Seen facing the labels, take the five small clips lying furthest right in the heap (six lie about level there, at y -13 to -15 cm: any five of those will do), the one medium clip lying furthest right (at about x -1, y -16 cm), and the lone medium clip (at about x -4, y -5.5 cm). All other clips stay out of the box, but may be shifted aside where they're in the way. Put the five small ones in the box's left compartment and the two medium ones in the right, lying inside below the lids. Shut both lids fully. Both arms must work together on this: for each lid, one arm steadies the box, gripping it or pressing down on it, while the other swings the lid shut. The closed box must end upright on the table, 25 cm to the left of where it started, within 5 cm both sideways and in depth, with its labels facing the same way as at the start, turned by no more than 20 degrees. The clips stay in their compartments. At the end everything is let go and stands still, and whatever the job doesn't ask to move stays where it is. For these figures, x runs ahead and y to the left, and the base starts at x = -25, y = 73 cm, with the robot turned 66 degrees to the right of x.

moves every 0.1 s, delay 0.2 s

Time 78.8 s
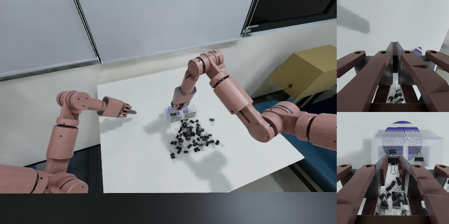C549 R509642383489593534596500529017e563581309 L452647380546574548552433554000e414615282 E500548

R497517508
R499521503
R499520501
R500519500
R500517500
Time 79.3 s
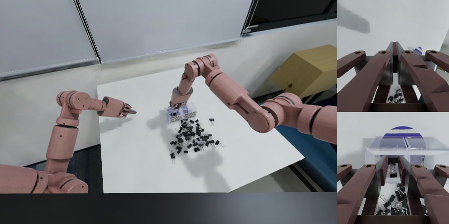C549 R508651388489593535596500529017e560575311 L452647380546574548552433554000e414615282 E500548

R500509500500500500514
R500503500500500500511
R500500500500500500507
hold
hold
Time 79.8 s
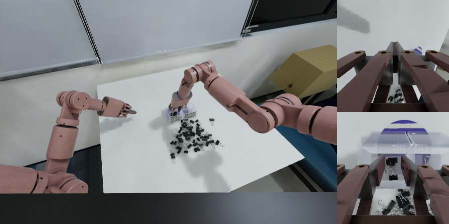C549 R508655388489593535596500529027e560575311 L452647380546574548552433554000e414615282 E500548

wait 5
R501491498
R501481496
R502470491
R505464485500499500500
R513477471497492498508
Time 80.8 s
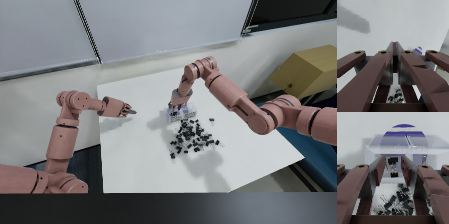C549 R507646386489593535595500530027e562578310 L452647380546574548552433554000e414615282 E500548

R520491458494487496508
R532504462494487495506
R541510470494487496500
R545512472494487496500
R545512472495488495500
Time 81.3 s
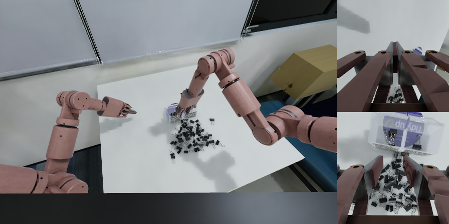C549 R521642368489597523587498549034e572589309 L452647380546574548552433554000e414615282 E500548

R545512472494488495500
R545512472494487495500
R546512472494487496500
R546512472494487496500
R544511473495488495500
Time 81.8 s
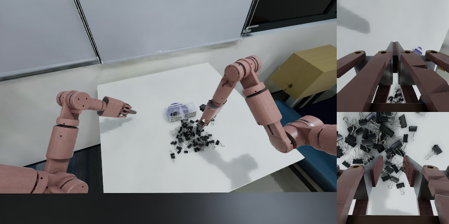C549 R544648352493599510572498570034e590599308 L452647380546574548552433554000e414615282 E500548

R542510474495489495500
R532508481496492497500
R522506487497494498500
R511503493498497499500
R503501498
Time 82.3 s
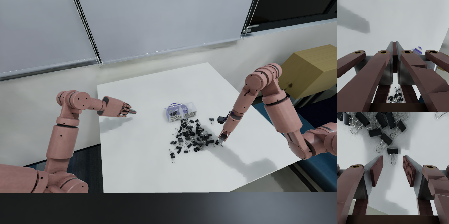C549 R563653340499600501557500582034e604604306 L452647380546574548552433554000e414615282 E500548

R500501500
hold
R495505504498499501500
R491509508496498503500
R491512507495498503500
R491513505496498502500
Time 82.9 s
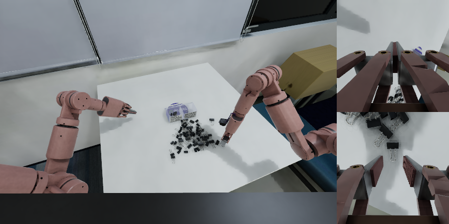C549 R563655341498600497556504583034e605604305 L452647380546574548552433554000e414615282 E500548

R495513502
R498513500
R499510499
R500506499
R500505500
